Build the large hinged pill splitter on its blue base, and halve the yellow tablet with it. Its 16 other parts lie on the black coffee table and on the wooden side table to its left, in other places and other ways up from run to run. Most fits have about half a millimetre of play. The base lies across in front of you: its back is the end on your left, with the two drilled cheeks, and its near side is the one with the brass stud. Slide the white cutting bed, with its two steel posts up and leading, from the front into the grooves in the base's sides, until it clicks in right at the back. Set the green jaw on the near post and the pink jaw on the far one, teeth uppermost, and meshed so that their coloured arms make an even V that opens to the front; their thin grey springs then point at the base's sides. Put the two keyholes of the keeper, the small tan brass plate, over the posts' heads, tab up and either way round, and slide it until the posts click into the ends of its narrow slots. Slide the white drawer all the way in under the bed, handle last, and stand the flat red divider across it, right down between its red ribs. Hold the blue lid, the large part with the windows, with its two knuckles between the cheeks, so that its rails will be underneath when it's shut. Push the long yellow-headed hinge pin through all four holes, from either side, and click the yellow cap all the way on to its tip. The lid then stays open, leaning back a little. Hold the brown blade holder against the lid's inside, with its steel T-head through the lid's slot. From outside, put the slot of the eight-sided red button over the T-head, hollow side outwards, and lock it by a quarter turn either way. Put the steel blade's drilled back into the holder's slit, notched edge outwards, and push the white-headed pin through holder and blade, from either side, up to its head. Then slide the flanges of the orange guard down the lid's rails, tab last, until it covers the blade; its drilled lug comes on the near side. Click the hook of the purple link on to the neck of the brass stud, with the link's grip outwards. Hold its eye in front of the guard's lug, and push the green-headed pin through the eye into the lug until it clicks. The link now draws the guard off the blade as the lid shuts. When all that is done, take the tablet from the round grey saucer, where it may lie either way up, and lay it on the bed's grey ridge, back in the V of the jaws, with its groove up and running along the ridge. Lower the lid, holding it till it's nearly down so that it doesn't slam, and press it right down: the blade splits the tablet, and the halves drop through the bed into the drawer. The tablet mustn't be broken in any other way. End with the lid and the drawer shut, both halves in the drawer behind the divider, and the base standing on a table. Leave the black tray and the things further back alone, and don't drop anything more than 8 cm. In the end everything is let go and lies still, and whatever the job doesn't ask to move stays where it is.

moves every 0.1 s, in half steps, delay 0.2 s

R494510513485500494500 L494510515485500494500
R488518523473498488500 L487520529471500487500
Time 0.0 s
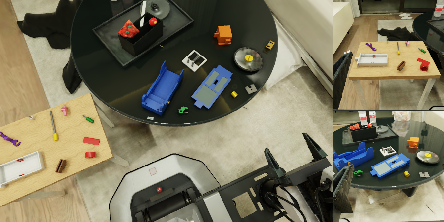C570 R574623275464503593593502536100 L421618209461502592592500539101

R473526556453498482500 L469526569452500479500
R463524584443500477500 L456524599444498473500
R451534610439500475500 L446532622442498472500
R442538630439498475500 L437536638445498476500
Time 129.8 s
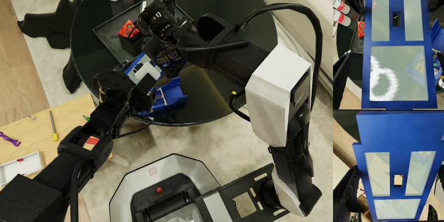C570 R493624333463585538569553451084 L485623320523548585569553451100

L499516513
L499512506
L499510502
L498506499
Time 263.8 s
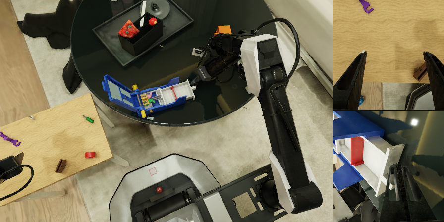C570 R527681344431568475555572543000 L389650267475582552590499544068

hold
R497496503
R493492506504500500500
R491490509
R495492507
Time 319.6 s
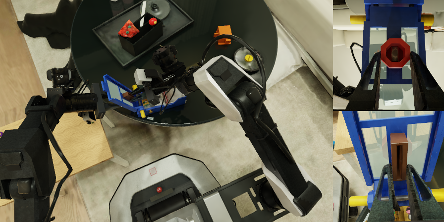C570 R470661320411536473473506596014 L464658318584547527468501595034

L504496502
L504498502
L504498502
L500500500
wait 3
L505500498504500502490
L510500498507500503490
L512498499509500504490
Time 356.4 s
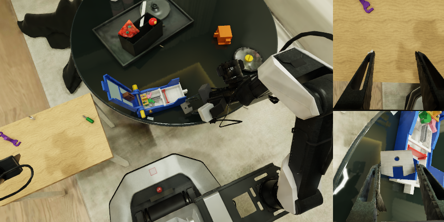C570 R520665315421561501454439565039 L389650267475582552590499544049

R385450521569474511490
R376448524568478515490
R371458515562480514490
R370464512556482516490
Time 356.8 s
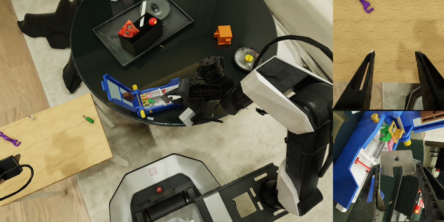C570 R501656320417553517449416519039 L389650267475582552590499544049

R407486502532488512490
R446508494510496507490
R478508495
R490498498
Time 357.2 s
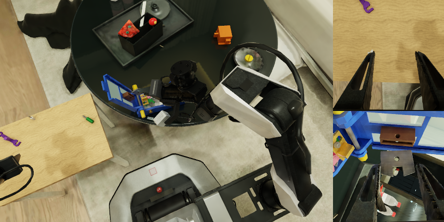C570 R480652322412540524456411487039 L389650267475582552590499544049

R497490501
R497486503
R497486501
R497486501
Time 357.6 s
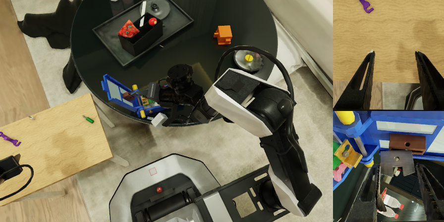C570 R479655322412541524455411488039 L389650267475582552590499544049

R497488501
R497492501
hold
hold
hold
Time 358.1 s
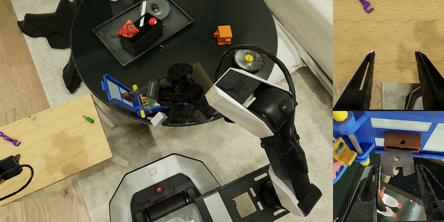C570 R479654322412540524456411487039 L389650267475582552590499544049

R504496500499496502490
R508492501499492506490
R507494503500494504490
R507500505
R503504499
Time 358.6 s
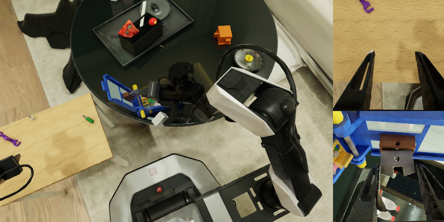C570 R479652322410538521459410486039 L389650267475582552590499544049

R503504499
R503504499
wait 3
R495506496498500499490
R492508494497500497490
R490506493
R490504493
R492504492
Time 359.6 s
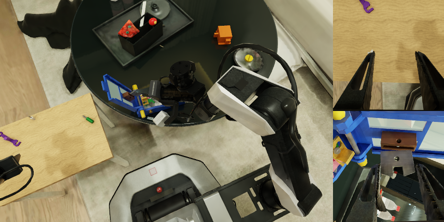C570 R479653322410539520458410486039 L389650267475582552590499544049

R493500497
R492498499
R494498499
R493498501
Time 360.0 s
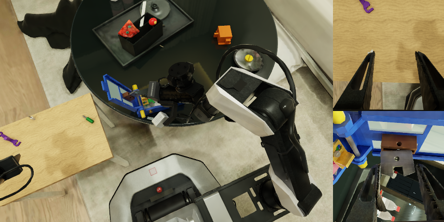C570 R479653322410539521458410486039 L389650267475582552590499544049

R497498503
R498498504
R498498505
R498498504
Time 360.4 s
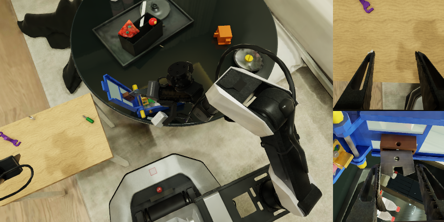C570 R478653322410539521458410486039 L389650267475582552590499544049

R497498503
R497498503
R497498503
R497498503
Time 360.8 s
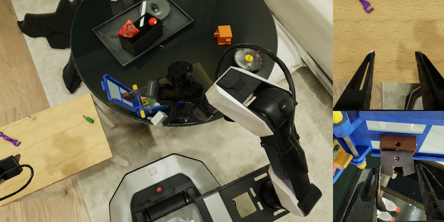C570 R478653322410539520458410486039 L389650267475582552590499544049

R496492500
R492488499
R492486499
R492486499
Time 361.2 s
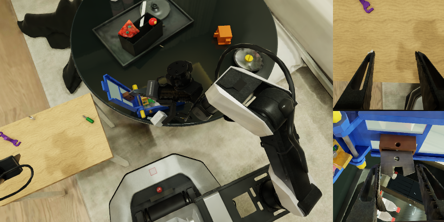C570 R478653322410539520458410486039 L389650267475582552590499544049

R493486497
R495494496500500504490
R497502497
R497504497498500504490
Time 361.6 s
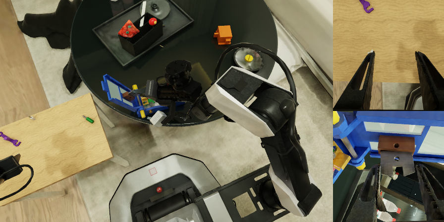C570 R477652322410540520457410487039 L389650267475582552590499544049

R498504499496500505490
R501502503498500505490
R501502503499500508490
R498502499499500508490
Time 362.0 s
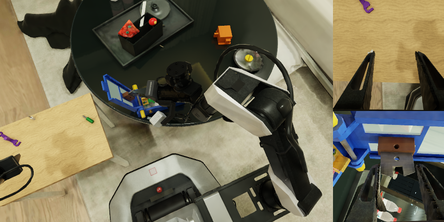C570 R477653322409537520460409488039 L389650267475582552590499544049

R498504499499500508490
R498506499497500507490
R496506498497500507490
R496506498498500505490
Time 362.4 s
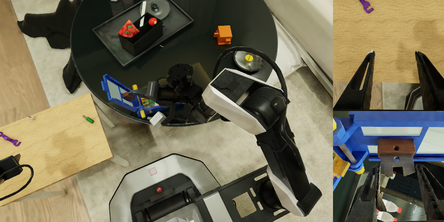C570 R476653322407533519465407489039 L389650267475582552590499544049

R498504499
hold
hold
hold
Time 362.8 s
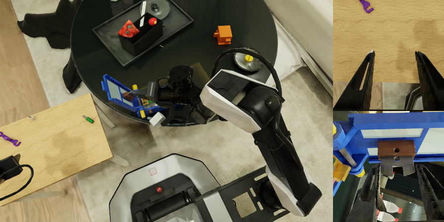C570 R476654322406530519468406490039 L389650267475582552590499544049

R495500498501502503490
R488500497
R486502498504502502490
R484504497
R484502497
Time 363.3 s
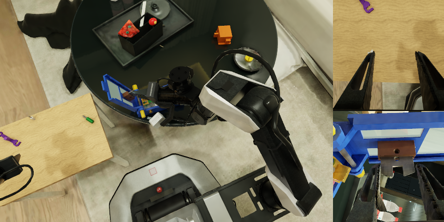C570 R475654322406529520469405490039 L389650267475582552590499544049

R487500499
R493498501
R493498501
R494498499
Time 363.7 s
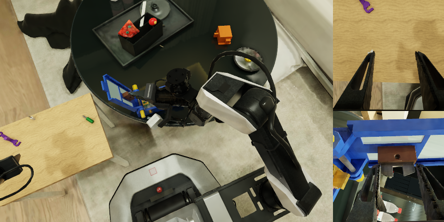C570 R474655321406529520469405490039 L389650267475582552590499544049

R494498499
R496498500
R496498500
hold
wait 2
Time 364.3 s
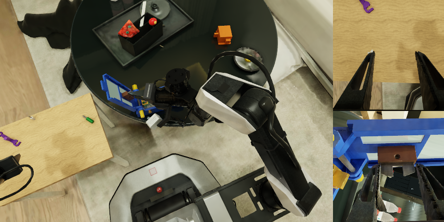C570 R473654321406529520469405490039 L389650267475582552590499544049

hold
R505504498498500499514
R512510499496500498512
R523500497498500499508
R537490497501500498500
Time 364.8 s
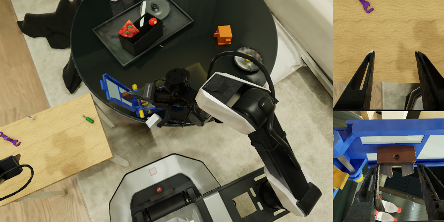C570 R473654321406528520469405489046 L389650267475582552590499544049

R535490496
R528486501
R522494499
R523498497
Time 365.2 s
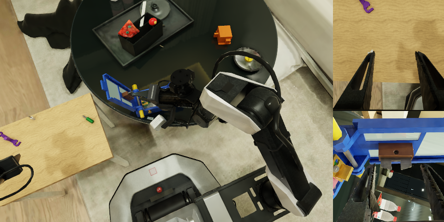C570 R477653320406529520469406489050 L389650267475582552590499544049

R523498497
R518500499
R513502501
R510502502
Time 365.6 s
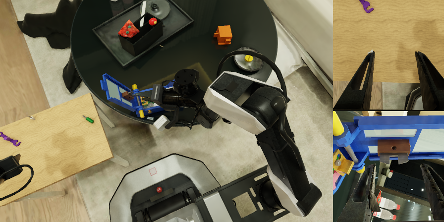C570 R479652319406529520469406489050 L389650267475582552590499544049

R508502501
R508502501
R506502501
R504502500
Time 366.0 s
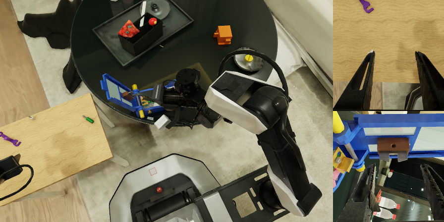C570 R480652319406528520469406489050 L389650267475582552590499544049

hold
hold
hold
R512502512486510498500 L488512521505510502474
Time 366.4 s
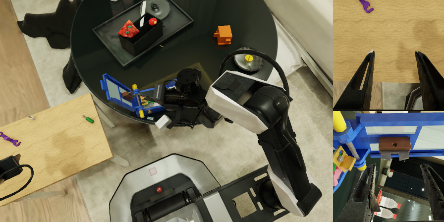C570 R481652319406529520469406490050 L389650267475582552590499544049

R523504523470520498500 L479524543510520502474
R540500538457536498500 L462552566514530502486
R554498546446546498500 L452568584518538504500
R562494547445548502500 L445576589518540504500
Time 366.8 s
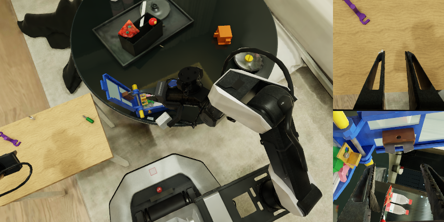C570 R484653322409533524468406507050 L387652273480578560594498533024

R565490546446550502500 L444576591518542504500
R567490541447552505500 L445572589516538503500
R566488538449554506500 L449572585516536503500
R570486535453556508500 L474556563509520500500
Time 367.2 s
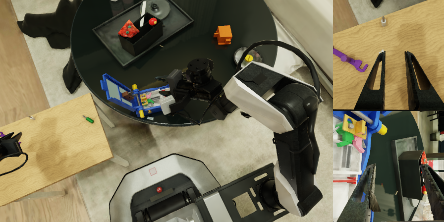C570 R496654331420546538480419555050 L378664291499568573600499502024

R571486532454556510500 L493540541
R576484525456558511500 L504516519
R580486522458560510500 L504500511
R580486516462560512500
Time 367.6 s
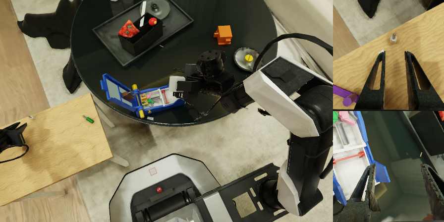C570 R511653336435558549513445583050 L374675301509565576599499490024

R583486511463562514500
R586486503464564512500
R587486497467566511500
R587484492470566513500
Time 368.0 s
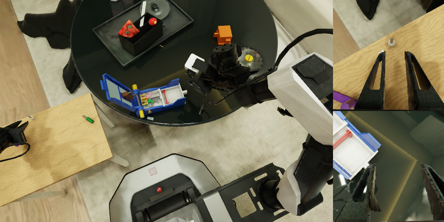C570 R527652338453569555555474580050 L374675302509564576599499489024

R585482490472566514500
R570486490478554510500
R552486490486540507500
R526490496495520502500
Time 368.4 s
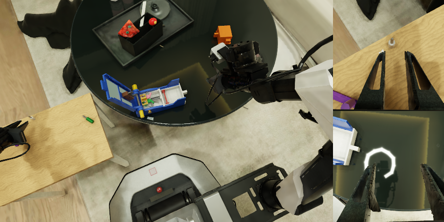C570 R544650336472579555587496549050 L374675302509564576599499489024

R510492502500506500500
R500496504
R500498504
hold
